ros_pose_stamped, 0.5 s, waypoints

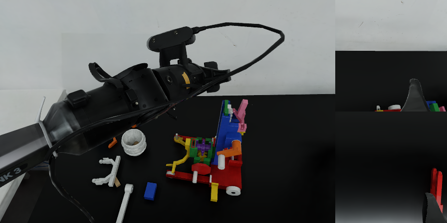R 458 -576 66, 17 0 -99, -1 -100 0, 26. L 374 -42 361, 74 -49 -45, -33 -86 39, 45. Camera 20 25 635, 68 3 -73, -1 -100 -4
right_pose: {position: {x: 0.4584, y: -0.5755, z: 0.0660}, orientation: {x: -0.996, y: 0.005, z: -0.086, w: 0.002}}
right_gripper: {position: 0.0263}
left_pose: {position: {x: 0.3738, y: -0.0421, z: 0.3609}, orientation: {x: 0.850, y: -0.057, z: 0.455, w: 0.260}}
left_gripper: {position: 0.0454}

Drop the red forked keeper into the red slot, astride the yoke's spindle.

right_pose: {position: {x: 0.4624, y: -0.5756, z: 0.0300}, orientation: {x: -0.996, y: 0.006, z: -0.086, w: -0.001}}
right_gripper: {position: 0.0256}
left_pose: {position: {x: 0.3736, y: -0.0423, z: 0.3608}, orientation: {x: 0.851, y: -0.050, z: 0.455, w: 0.256}}
left_gripper: {position: 0.0463}
